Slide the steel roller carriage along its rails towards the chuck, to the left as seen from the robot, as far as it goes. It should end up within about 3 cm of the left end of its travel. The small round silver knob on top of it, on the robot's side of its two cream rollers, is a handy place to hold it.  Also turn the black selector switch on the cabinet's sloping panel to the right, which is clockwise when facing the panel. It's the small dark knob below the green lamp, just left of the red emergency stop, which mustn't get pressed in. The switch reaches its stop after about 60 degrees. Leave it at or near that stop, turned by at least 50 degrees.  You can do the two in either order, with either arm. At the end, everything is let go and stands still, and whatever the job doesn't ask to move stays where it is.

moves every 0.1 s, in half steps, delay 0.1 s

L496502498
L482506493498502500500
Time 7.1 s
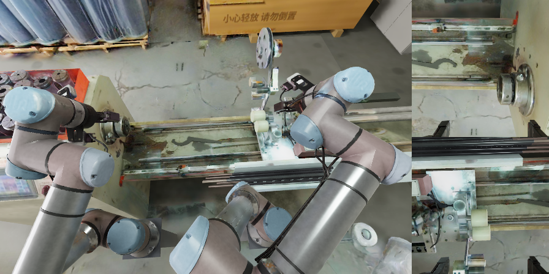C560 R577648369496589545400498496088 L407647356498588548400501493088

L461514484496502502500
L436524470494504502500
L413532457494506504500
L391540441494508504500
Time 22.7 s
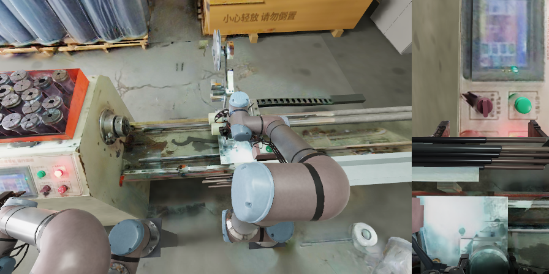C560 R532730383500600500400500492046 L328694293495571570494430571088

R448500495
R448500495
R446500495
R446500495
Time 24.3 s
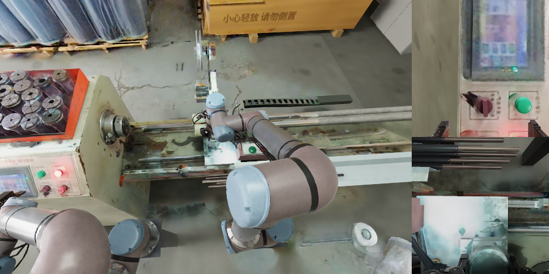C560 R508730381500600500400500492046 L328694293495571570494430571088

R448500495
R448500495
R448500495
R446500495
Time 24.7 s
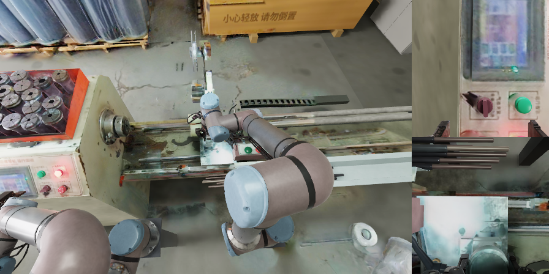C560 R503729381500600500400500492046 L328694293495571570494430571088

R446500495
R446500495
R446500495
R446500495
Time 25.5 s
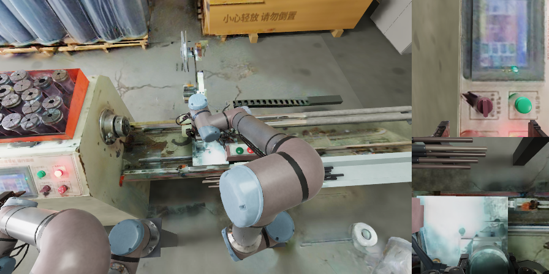C560 R490729380500600500400500492046 L328694293495571570494430571088

R446500495
R446500495
R446500495
R446500495
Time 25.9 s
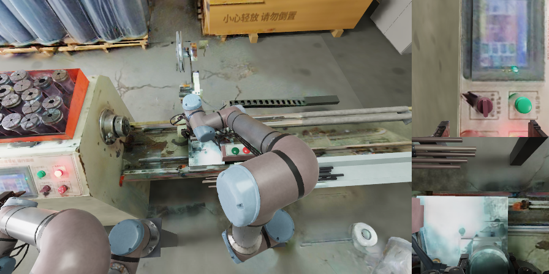C560 R485729380500600500400500492046 L328694293495571570494430571088

R448500495
R448500495
R446500495
R446500495
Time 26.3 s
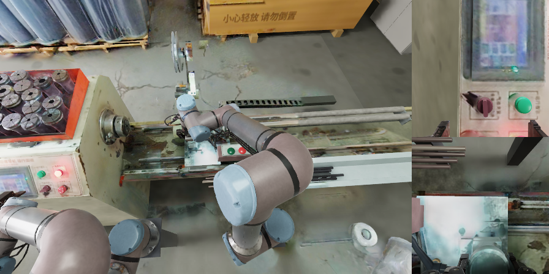C560 R478729379500600500400500492046 L328694293495571570494430571088

R446500495
R446500495
R446500495
R446500495
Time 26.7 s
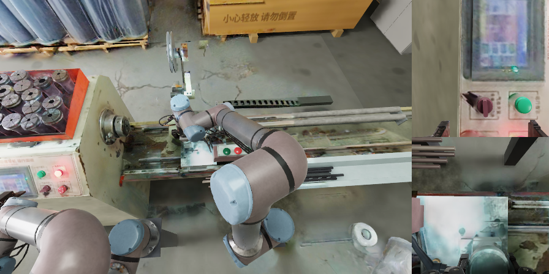C560 R472729379500600500400500492046 L328694293495571570494430571088

R446500495
R446500495
R446500495
R446500495
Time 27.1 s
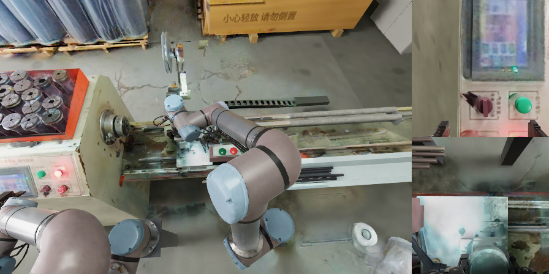C560 R466729378500600500400500492046 L328694293495571570494430571088

R446500495
R446500495
R446500495
R446500495
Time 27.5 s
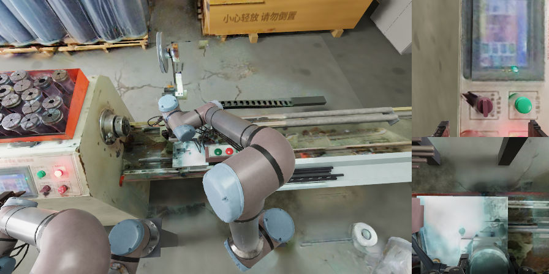C560 R460729378500600500400500492046 L328694293495571570494430571088

R448500495
R460500496
R462500496
R464500496
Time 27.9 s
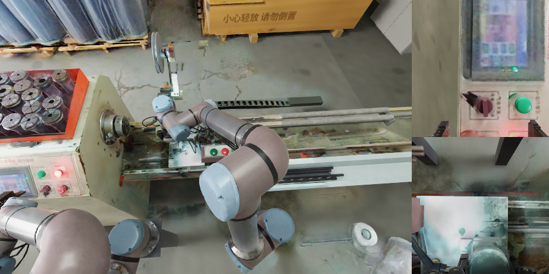C560 R455729377500600500400500492046 L328694293495571570494430571088

R464500496
R464500496
R466500496
R468500496
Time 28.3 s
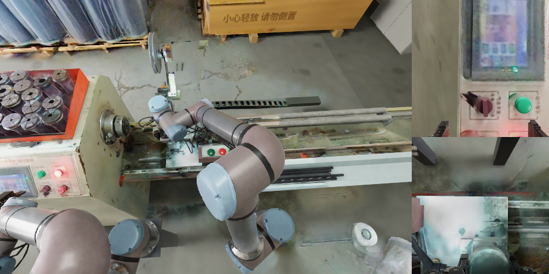C560 R451729377500600500400500492046 L328694293495571570494430571088

R470500496
R472500496
R474500498
R478500499
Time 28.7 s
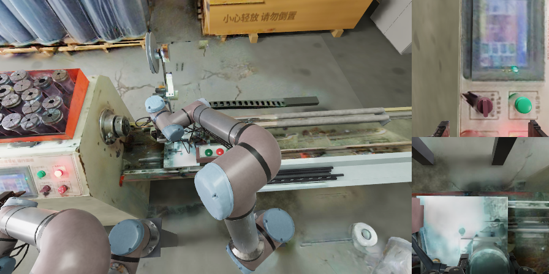C560 R448729377500600500400500492046 L328694293495571570494430571088

R480500499
R482500499
R482500499
R484500499
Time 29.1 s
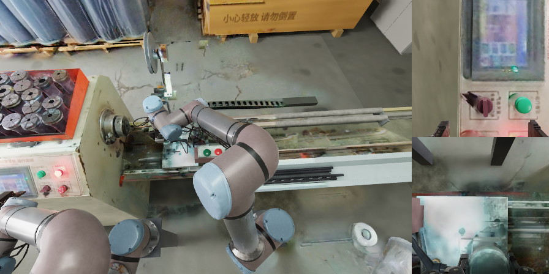C560 R447729377500600500400500492046 L328694293495571570494430571088

R486500499
R486500499
R488500499
R488500499
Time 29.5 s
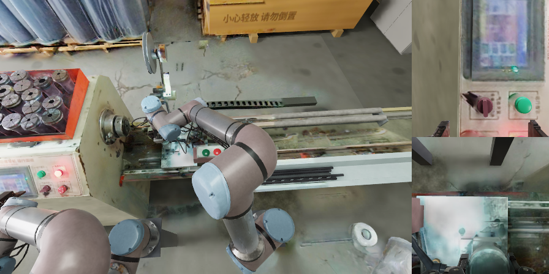C560 R445729377500600500400500492046 L328694293495571570494430571088

R488500499
R488500499
R488500499
R488500499
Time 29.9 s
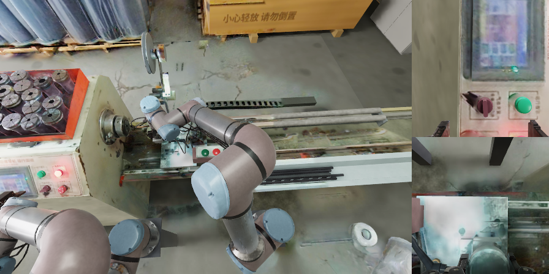C560 R444729377500600500400500492046 L328694293495571570494430571088

R488500499
R488500499
R488500499
R490502499
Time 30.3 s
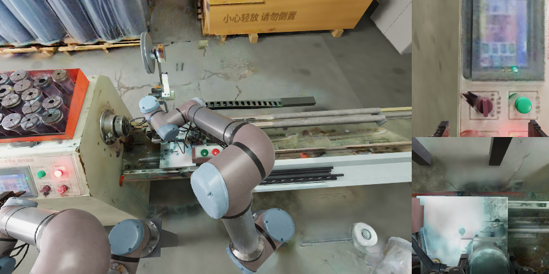C560 R443729377500600500400500492046 L328694293495571570494430571088

R492500500
R494500500
R496500500
hold
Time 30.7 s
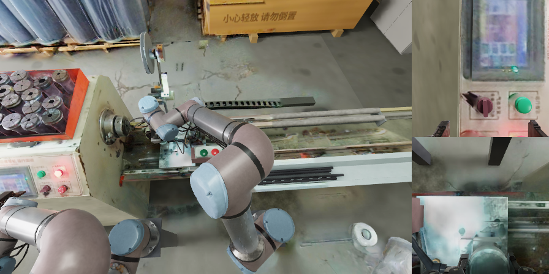C560 R442729377500600500400500492046 L328694293495571570494430571088

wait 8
R498500500500500500540
R498502500500500500540
R498498500500500500540
R498496500500500500540
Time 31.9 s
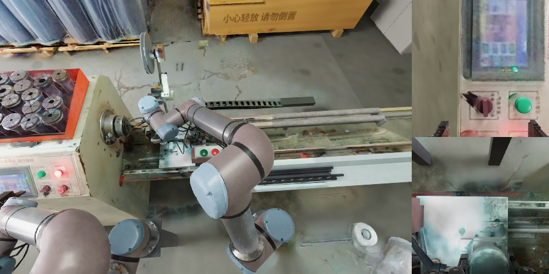C560 R442729377500600500400500492047 L328694293495571570494430571088

R498484500500500500540
R498472500500500500525
R498460498500500500510
R498452500
